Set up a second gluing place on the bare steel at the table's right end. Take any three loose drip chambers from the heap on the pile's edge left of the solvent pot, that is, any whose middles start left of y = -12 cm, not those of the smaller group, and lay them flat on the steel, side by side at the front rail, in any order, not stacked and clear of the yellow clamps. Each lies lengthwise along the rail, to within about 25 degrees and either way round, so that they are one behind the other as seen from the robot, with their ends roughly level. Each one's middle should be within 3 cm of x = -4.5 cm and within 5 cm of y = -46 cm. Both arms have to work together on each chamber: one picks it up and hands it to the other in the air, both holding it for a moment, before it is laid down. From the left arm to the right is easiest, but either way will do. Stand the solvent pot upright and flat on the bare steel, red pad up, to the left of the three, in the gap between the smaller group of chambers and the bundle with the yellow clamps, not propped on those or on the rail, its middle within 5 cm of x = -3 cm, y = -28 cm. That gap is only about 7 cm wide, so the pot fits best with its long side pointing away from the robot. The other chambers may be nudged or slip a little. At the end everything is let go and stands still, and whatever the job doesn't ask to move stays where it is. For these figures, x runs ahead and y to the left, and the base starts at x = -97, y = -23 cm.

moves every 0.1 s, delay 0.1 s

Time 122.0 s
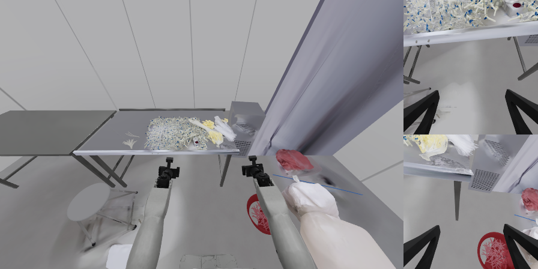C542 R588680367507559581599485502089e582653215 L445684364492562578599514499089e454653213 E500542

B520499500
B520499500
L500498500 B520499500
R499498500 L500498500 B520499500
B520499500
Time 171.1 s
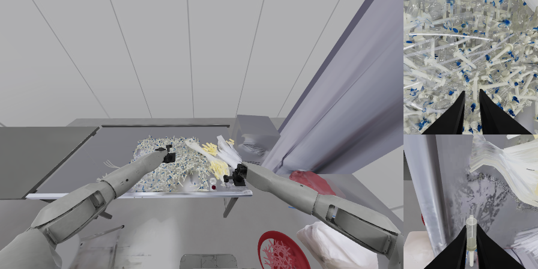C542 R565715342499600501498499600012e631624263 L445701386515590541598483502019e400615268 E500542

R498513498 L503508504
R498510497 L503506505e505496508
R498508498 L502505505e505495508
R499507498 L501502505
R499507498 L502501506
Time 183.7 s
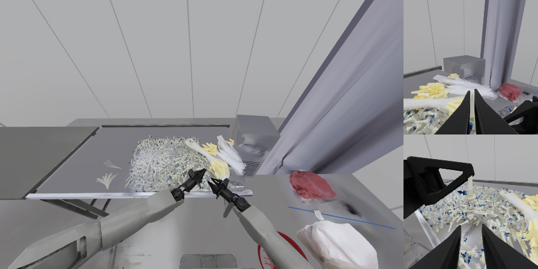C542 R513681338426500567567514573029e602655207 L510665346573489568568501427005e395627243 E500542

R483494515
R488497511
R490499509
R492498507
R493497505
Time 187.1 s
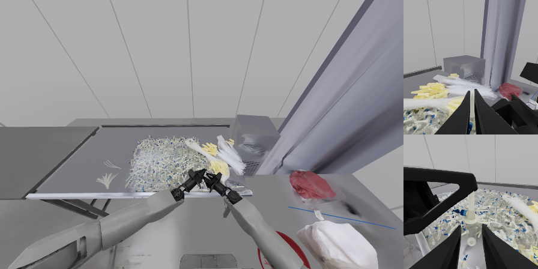C542 R506680344426500567567514573016e595657214 L510665346573489568568501427005e395627243 E500542

R501498500500500500484
R501498500500500500489
R501498500500500500489
R501499500500500500489
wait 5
R500498500
R500498500
hold
hold
hold
hold
R500498500
hold
hold
R500498500
hold
hold
hold
R500498500
hold
R500498500
hold
R500498500
hold
R500498501
L500499500500500500515
R500498500 L500499500500500500515
L500499500500500500513
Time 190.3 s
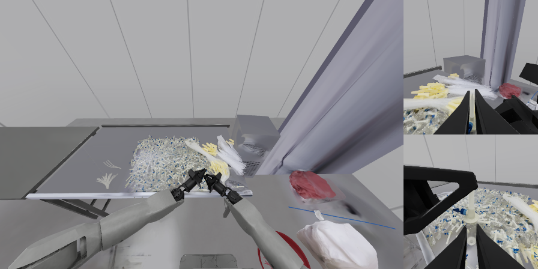C542 R506680344426500567567515573012e595657214 L510665346573488568568501427017e395627243 E500542

hold
hold
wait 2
R506499494 L494499495
R513499488 L488500490
R528501479498498496490 L473505483498501504500
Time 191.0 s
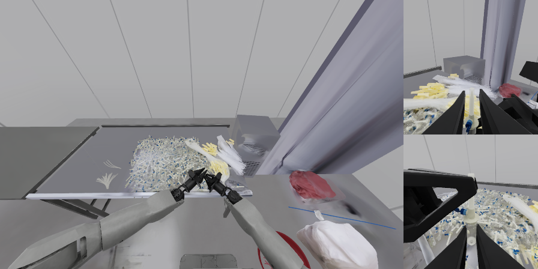C542 R506678343426499567566514574012e599655213 L509665344573488567568501427019e393625242 E500542

R544507473496496491490 L459508479496502507500
R550512483493491482490 L452513502491504518500
R535509496494492485490 L467509512493502515500
R532506506493489481490 L472501530494504518500e487478510
R519499507496492487490 L486494523497503511500
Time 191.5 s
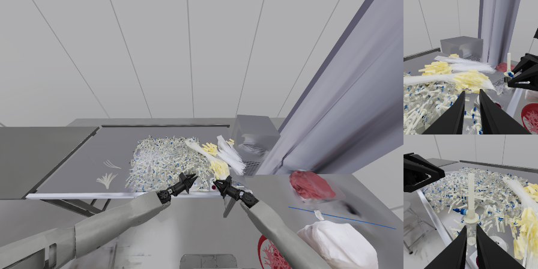C542 R524685336421523557560509579012e617649212 L494672342578513562562507421019e383615240 E500542

R526502507494489481490 L480503526492505517500
R539509510491486475490 L471509533488506524500
R544512509490484471490 L462514540486507530500
R537499517496491481490 L470495540494503519500
R531498515496491483490 L474494538494505518500
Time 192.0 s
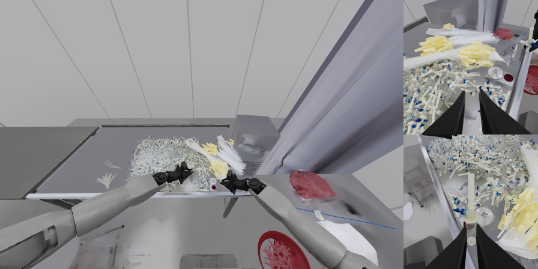C542 R537689338425555536544502590012e629641225 L485678353574547549551510414019e382610248 E500542

R521503505495492486490 L484500521494504513500
R522509503493491483490 L479508524492504518500
R523503508495493486490 L487502520495503513500
R528502511495492484490 L484501528493505517500
R527499514497493486490 L487495525495504512500
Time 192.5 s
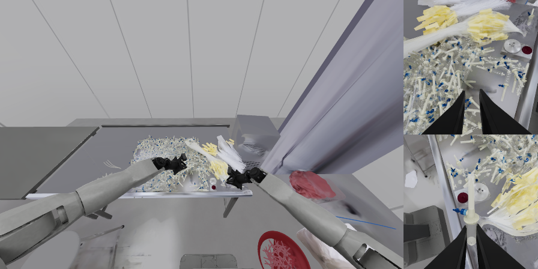C542 R546693339437576518531503595012e636634238 L475683362561571535540511409019e385605258 E500542

R527502510495492484490 L481499531494504517500
R524501509495493485490 L486498524495503512500e515495523
R532504510492489479490 L483503527493504516500e521494530
R524499512495493486490 L489500521494504512500
R533501514494490480490e497481534 L483504527493505518500
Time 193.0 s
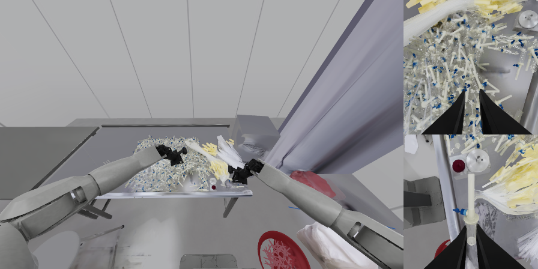C542 R557697341458591502517506598012e638626251 L465686372543588521530508405019e392602271 E500542

R524499511496493486490 L491495523496503511500
R527502513494491482490 L484496532495504516500
R518500509496494488490 L493494522496503510500
R520508508494492485490e490488525 L486503525496503513500
R522510512495491484490 L492504523494504512500
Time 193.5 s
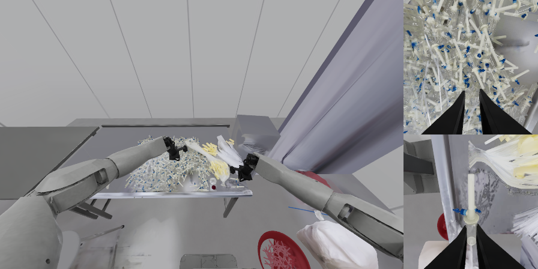C542 R572700344486598487505514599012e636620263 L458689381522597506522502402019e404598285 E500542

R517517510496493488490 L490514519496503512500
R505516508498496495490 L504510514499502505500
R500514504 L507509506
R500515500 L501510503e511511499
R499511499 L501508501e507510497
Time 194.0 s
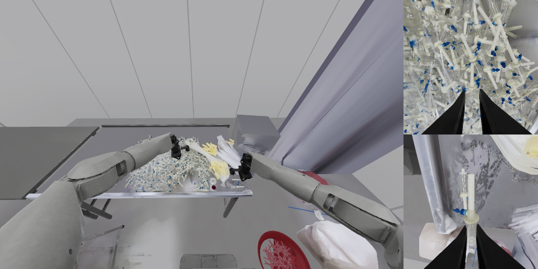C542 R577708347499598483500517598012e631619269 L456695387510599502517500401019e414599292 E500542

R499509498 L500510498
R499507498 L499507497
R499505498 L499503500
R498503498 L502500501
R498501499 L502498502
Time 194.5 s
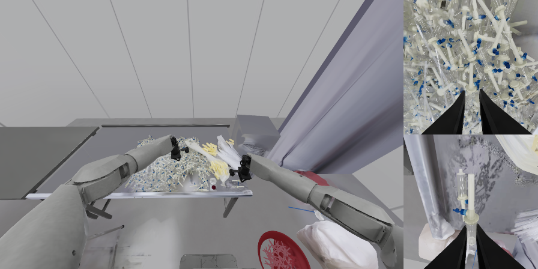C542 R577711347499598482500518598012e629621269 L455699386510600501518499402019e416602291 E500542

L501497502
L501497502
L500498501
L500498500
L500498500
L500498500
L500498500
L500498500
hold
hold
L499498500
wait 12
R500504500501500499490 L501504500
R500509501 L502509500
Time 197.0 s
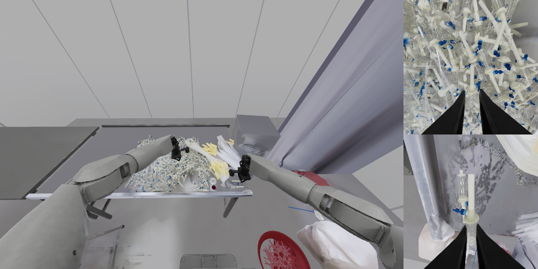C542 R576712347499598483500517598012e629621269 L455699387510600502518500402019e416602291 E500542

R499513500500499498490 L503512501
R498514499500499498490 L505514499500501499500
R497511501 L506512498
R498508501 L504510498
R500506501 L502508500
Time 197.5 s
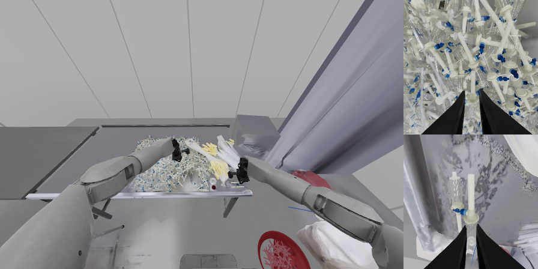C542 R576719347501599484499516599012e625623270 L456705387510599502518500402019e420605292 E500542

R501506500 L502507501
R500505500 L503507500
R499505500 L504507499
R499504499 L503506499
R500502500 L502504499
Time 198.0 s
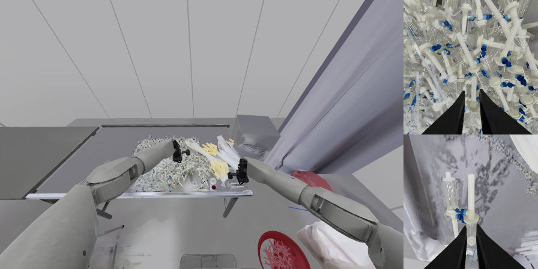C542 R576722347502599484500516599012e624624270 L456708387510599502518500402019e422606292 E500542

L502502500
hold
hold
L502499500
hold
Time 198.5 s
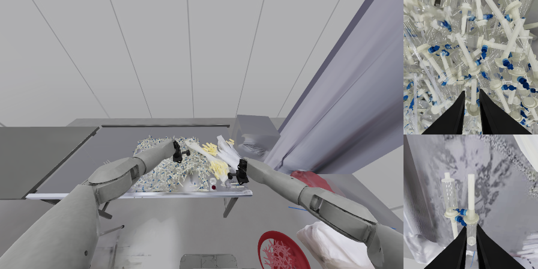C542 R576722347502599483499517599012e623625270 L457709387511599502518500402019e423607292 E500542

hold
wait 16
R499499500500500499514 L500499499499500500481
R500499500500500499509 L500499500500500500481
R499499499500500500507 L500498500500500500492
L500498500500500500495
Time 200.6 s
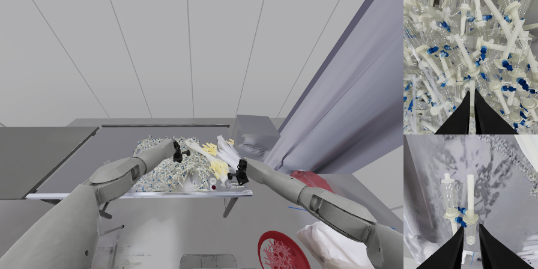C542 R576723347502599484499517599021e623625270 L457709387511599501518500402006e423607292 E500542

L499498500500500500495
R501498500 L499498500500500500495
R501498500
R501498500
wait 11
R500497501 L500497500
R500494501 L500495500
R500491501 L501492500
R499488502 L500490500
R502483503 L497484500
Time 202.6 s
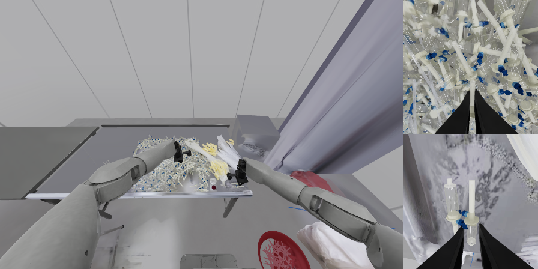C542 R574721347502599484499516599021e624624270 L459708387512599501516500401006e422606292 E500542

R503476505 L495479501
R499464507501501502507 L495470501501498495495
R495454507502502506507 L497462501503498489495
R480456501505505517505 L503459493505497482495
R485474498505504514500 L498472492504497486495
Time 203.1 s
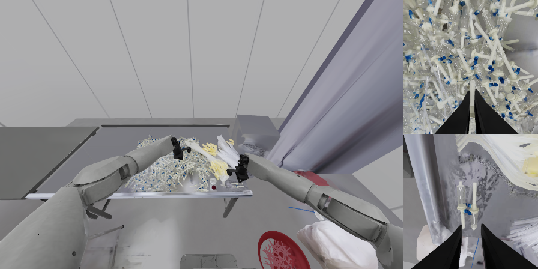C542 R570707348493599485500515599027e628622269 L462696387522597505518501402006e414603289 E500542

R482485488505504517500 L503473484504497482495
R486497482501503513500 L500488485502499489495
R476491481502504518500 L521490472502500483495e478514471
R482491489503503514500 L514495481502499488495e486512477
R477484491505504518500 L530489471504498480495e481516468
